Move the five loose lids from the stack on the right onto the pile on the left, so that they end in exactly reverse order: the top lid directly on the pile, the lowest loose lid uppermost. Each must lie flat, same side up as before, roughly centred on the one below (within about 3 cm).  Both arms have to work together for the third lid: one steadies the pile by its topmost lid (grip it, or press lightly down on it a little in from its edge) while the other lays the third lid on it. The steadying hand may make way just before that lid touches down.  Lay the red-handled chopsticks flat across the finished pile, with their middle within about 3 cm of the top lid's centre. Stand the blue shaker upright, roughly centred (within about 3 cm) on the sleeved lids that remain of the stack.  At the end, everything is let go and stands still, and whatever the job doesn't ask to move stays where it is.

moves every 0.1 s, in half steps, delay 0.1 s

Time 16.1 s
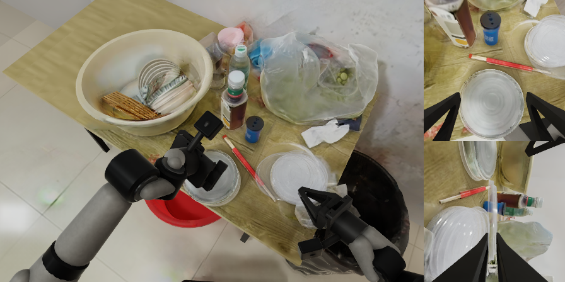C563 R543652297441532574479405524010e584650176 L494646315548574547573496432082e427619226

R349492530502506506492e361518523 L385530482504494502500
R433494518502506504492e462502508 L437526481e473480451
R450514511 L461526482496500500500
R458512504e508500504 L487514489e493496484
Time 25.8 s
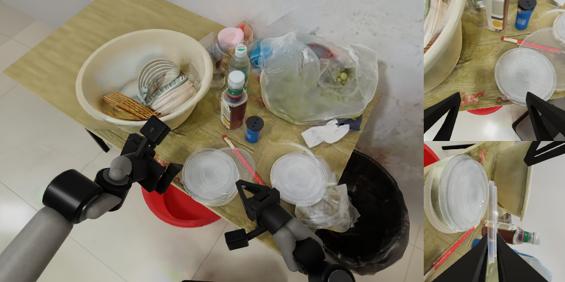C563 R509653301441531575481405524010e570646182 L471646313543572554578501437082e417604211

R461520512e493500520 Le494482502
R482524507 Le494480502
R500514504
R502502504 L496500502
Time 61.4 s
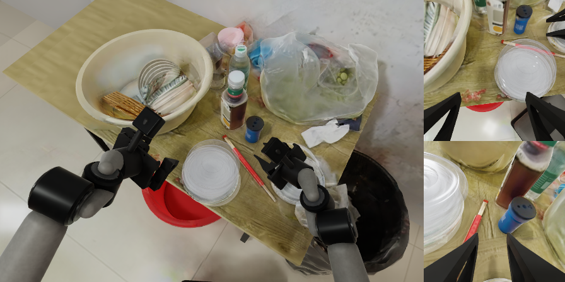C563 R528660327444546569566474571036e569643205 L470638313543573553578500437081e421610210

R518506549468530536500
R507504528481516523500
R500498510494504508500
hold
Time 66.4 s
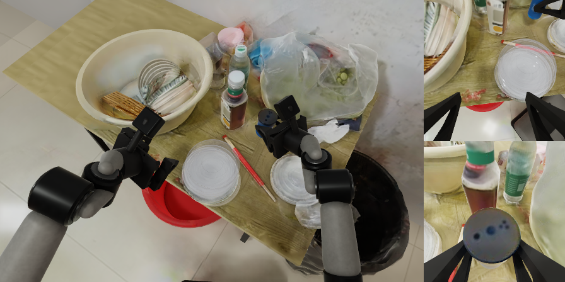C563 R531653340447546571579498561046e560640217 L470638313543573553578500437081e421610210

R579524396
R575514398
R556520415e534504416
R543532432e527500431
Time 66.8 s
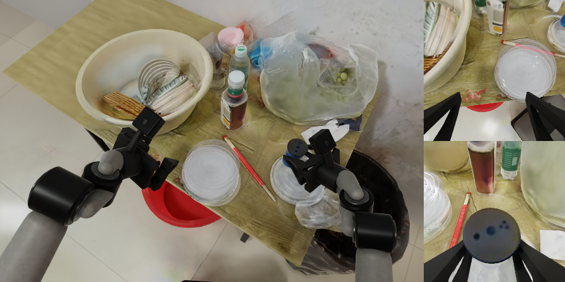C563 R547657320447547571580499560046e566644199 L470638313543573553578500437081e421610210

R520538459
R507536482
R496522492
R498510496
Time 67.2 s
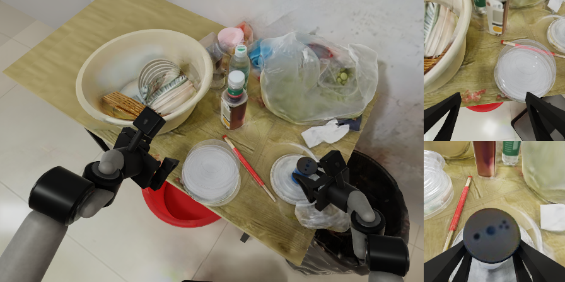C563 R552663313447548570579499561046e568645191 L470638313543573553577500437081e421610210

hold
hold
hold
hold
hold
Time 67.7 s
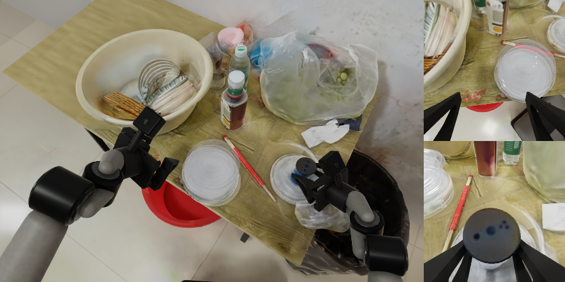C563 R551664313446547570579500561046e568645191 L470638313543573553577500437081e421610210

hold
hold
R500500498500500500532
R502498498500500500532
R511490483498500500523
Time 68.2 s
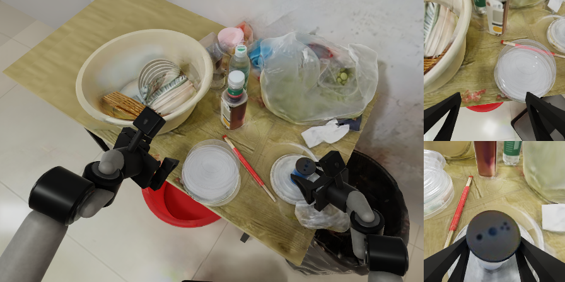C563 R551663313446547570579500561063e569644190 L470638313543573553577500437081e421610210

R523480469
R536464448
R545456436
R525460441490502494500
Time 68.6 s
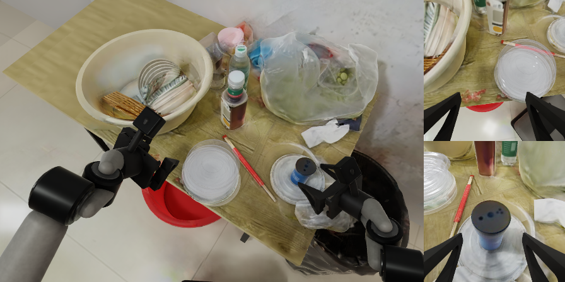C563 R558658307447547570579499561076e573643186 L470638313543573553577500437081e421610210

R495476470494500494500
R484478467483500483500e838274567
R460480492475502473500e743308630
R429486514468506468500e631372668
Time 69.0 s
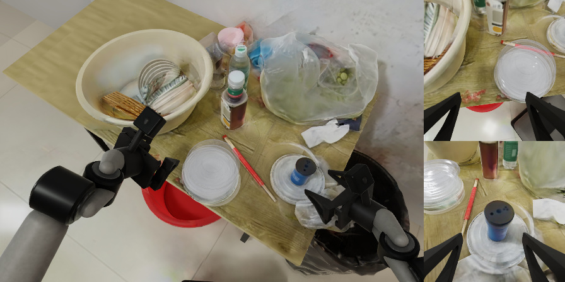C563 R555653302447548570580501560076e599631185 L471638313543573553577500437081e422610210

R426488532470506460500e513454668
R419470558482506469500
R399464561487506481500
R393466556485504483500
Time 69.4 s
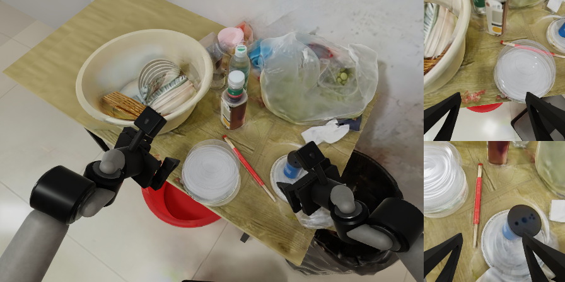C563 R540653307464572559582495557076e605621214 L471638313543573553577500436081e422610210

R408472545487502485500
R420472536491500488500e379520564
R453480518496500494500e425512530
R474488505
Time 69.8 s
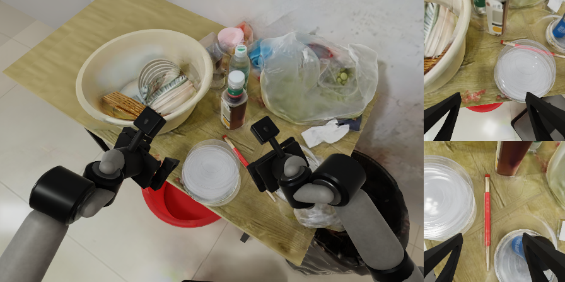C563 R525650315474581553583491555076e583627231 L471638313543573553577500437081e422610210

R494496498
hold
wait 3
R518498501500500502500
R540494502498500504500
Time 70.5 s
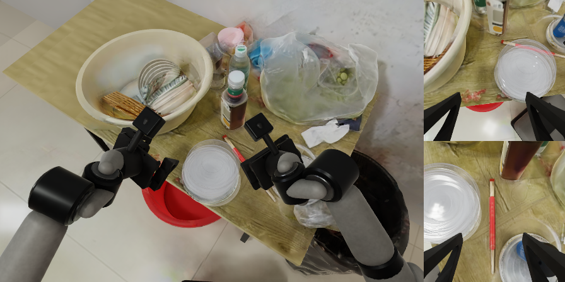C563 R523650315473581552583492556076e581627232 L470638313543573553578500437081e421610210

R566490507496500504500
R575484511498500504500
R575482511498500506500e553480485
R576482508498500506500e553478483
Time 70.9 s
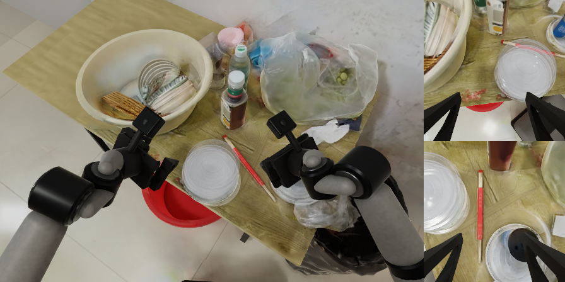C563 R535649316470582549583497556076e590624230 L470638313543573553578500437081e421610210

R557506511
R535534510498500502500
R510550510
R500554510
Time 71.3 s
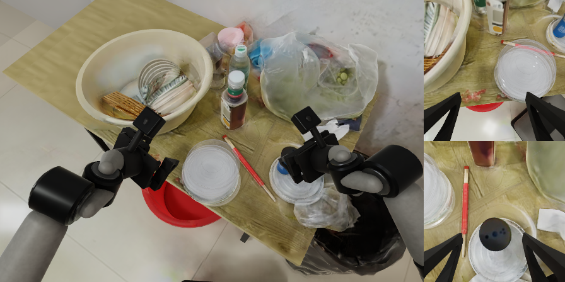C563 R545651319468581549583500555076e597622228 L470638313543573553578500437081e421610210

R492546506
R494534506e506492502
R496516504e506492502
R502506498
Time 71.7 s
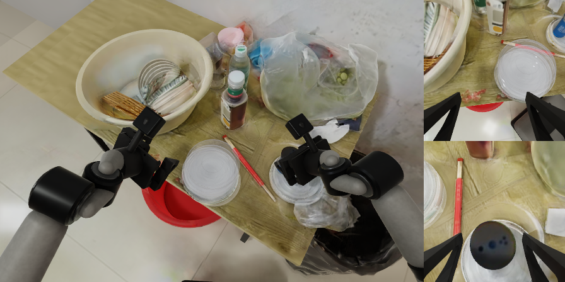C563 R544661320468581548583501555076e597621227 L470638313543573553578500437081e421610210

R502492504
R502492504
R502492504
R502492504
R502494502
R502494502
R502494502
R502494502
R500496502
R498496500
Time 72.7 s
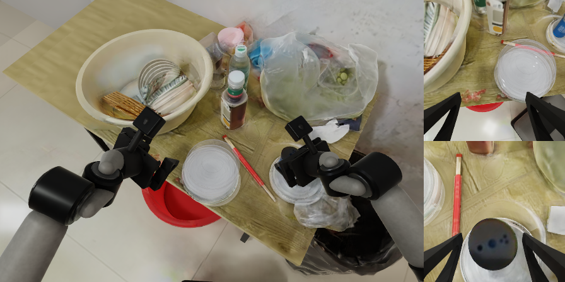C563 R544661320468582548583500555076e598621227 L470638313543573553578500437081e421610210

hold
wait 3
R498498502500500500463
R498498506500500500463
R498500504500500500476
